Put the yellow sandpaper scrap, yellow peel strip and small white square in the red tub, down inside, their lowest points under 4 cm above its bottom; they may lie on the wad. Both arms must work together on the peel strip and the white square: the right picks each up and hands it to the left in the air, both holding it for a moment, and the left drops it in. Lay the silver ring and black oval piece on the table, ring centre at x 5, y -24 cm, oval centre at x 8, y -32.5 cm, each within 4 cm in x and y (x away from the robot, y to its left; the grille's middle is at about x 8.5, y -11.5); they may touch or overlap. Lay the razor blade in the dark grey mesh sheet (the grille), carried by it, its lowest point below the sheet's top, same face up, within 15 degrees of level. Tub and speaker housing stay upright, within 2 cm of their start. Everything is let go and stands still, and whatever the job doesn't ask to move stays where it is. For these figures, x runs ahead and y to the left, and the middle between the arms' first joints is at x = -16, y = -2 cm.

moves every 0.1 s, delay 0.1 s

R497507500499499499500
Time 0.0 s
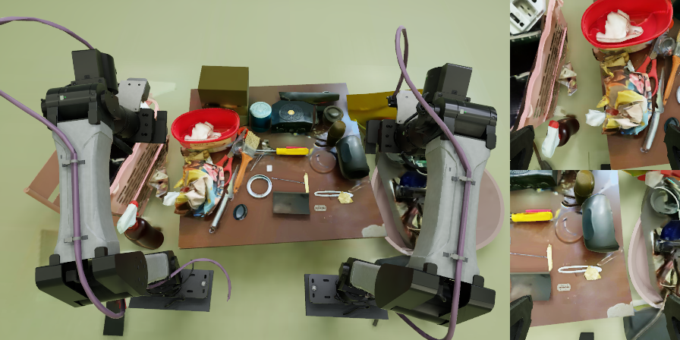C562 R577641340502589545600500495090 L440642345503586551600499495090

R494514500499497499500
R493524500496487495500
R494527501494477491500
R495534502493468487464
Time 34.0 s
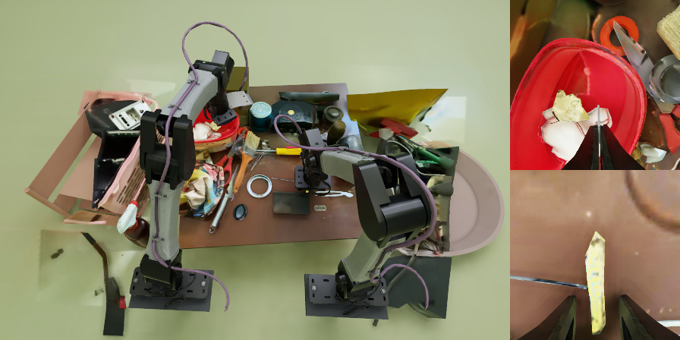C562 R545715349500598518600500498029 L478698394507598520546515413001

R500505498 L501528509
R500505498 L501512507
R500505498 L501503507503500499500
R500505499 L501500505
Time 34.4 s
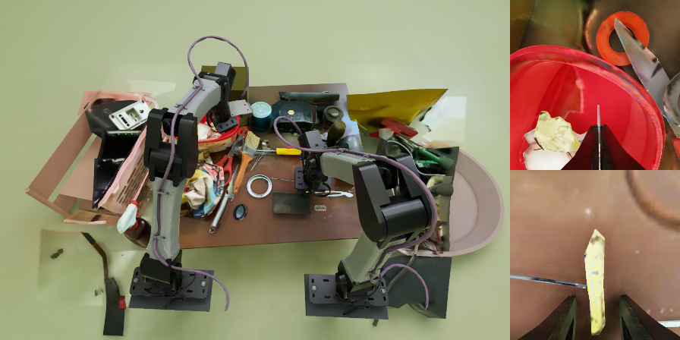C562 R545715349500598519600500498029 L478705395507598521546515413001

R500505498 L500500503
R500505499500499501495 L500500502500500499521
R500505498500499501495 L500500501500500500521
R500505498499499501494 L500500501500500500513
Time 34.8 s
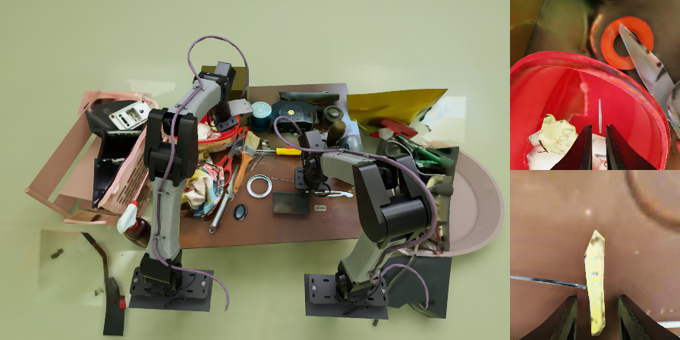C562 R545715349500598520600500498025 L478705395507597522546516413021

R500505497499499501494
R500505497499499501494
R500505496498499501494
R500505496498499500494
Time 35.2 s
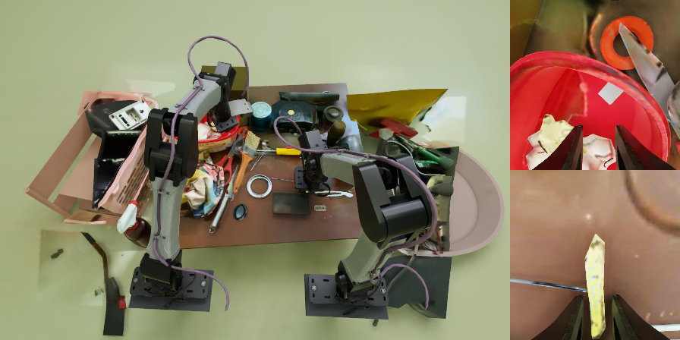C562 R545715350500598521600500498016 L478705395507597521546516413021

R500505495498499500494 L500498501
R501505495497499500495 L500498501
R501505495497500500495 L500498501
R501505494497500500495 L500498501
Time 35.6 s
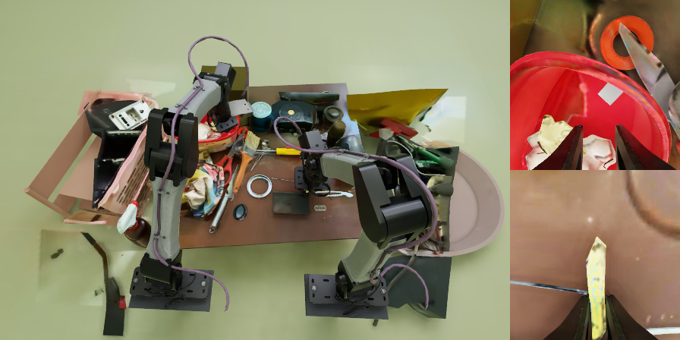C562 R544715350500598521600500499010 L478705396507597521546516413021

R501505494497500500495
R501505494497500500495
R501505494497500500495
R501505494497500500507
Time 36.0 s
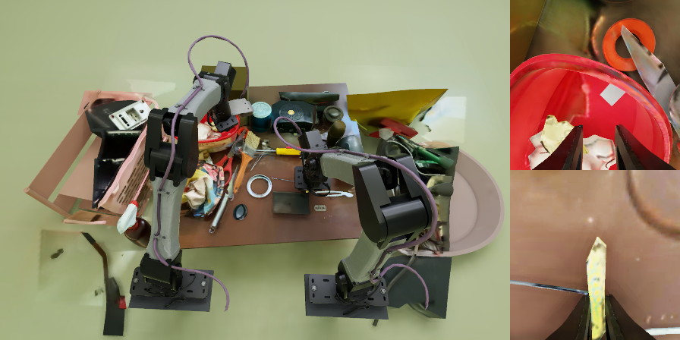C562 R544715350500598521600500499010 L478705396507597522546516413021

R501505494497500500500
R501505494497500500500
R501505494497500500500
R501505494497500500500
R501505494497500500500
R501505494497500500500
R501505494
R501505494497500500500
R501505494497500500500
R502505494497500500500
R501505494497500500500
R501505494497500500500
R500497497500500500500 L499492498
R499490501503500501500 L499483497
R499485503504500502500 L498460493
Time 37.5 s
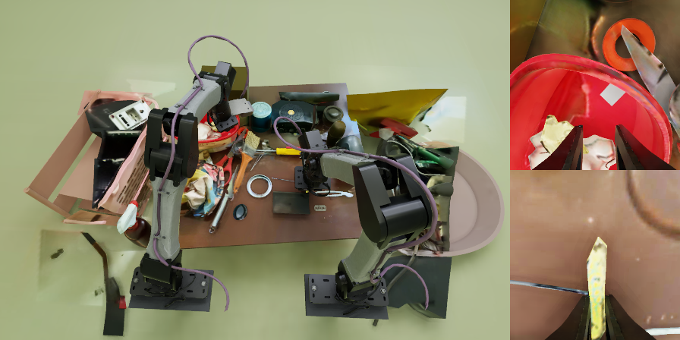C562 R544715350500598522600500499010 L478704396507597521546516413021

R498480505506500502500 L498439490
R498472503504500502500 L503434483499495493500
R498466502502500501500 L507434475496490488500
R493464505502489504500 L513448468491484479500
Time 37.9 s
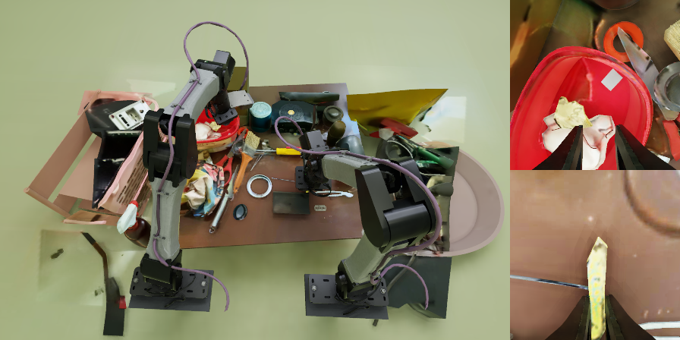C562 R544712349499598522600501500010 L480689393511597520551512415021

R487464510503478507500 L518462465487479473500
R481463514504468509500 L520472464484475468500
R478462516504462511500 L522475465483473466500
R475461518505458512500 L525475465483473465500
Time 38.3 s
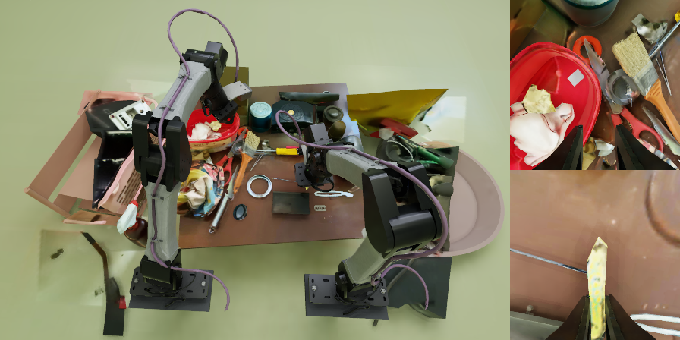C562 R540705352486597521596508527010 L484684382533594509568483429021

R473462516505456513500 L529472468483473465500
R473467512503456512500 L530469471481474465500
R473470508502455512500 L530467474479476466500
R473468508507457514500 L529468474477477466500
